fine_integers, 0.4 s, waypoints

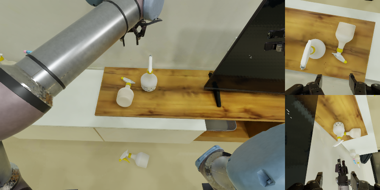R 425 -383 907, 50 72 -49, -82 57 0, 55. L 633 31 734, 3 -2 -100, -10 99 -2, 55. Camera 74 9 1187, 53 -4 -85, -4 -100 2
42476,-38346,90672,-9967,18910,5763,5540,63341,3148,73411,-1581,31065,-263,5488

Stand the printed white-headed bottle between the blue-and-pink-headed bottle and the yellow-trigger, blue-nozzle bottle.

42476,-38362,90657,-9960,18920,5769,5533,59880,-6691,69311,991,31488,22,5470
